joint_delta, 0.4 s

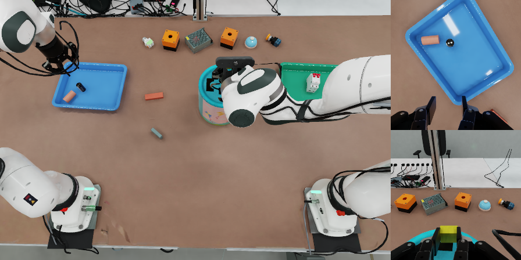R joints 26 3 28 -131 -93 135 126, 466 -103 257, 87 1 -50, 2 -100 0, 28. L joints -36 -17 33 -137 9 122 -60, 454 519 252, -1 -3 -100, 78 -63 1, 43. Camera -98 3 1024, 36 2 -93, 1 -100 -2

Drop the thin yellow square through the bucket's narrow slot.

R506554502536480482515472 L527514492496515519517499
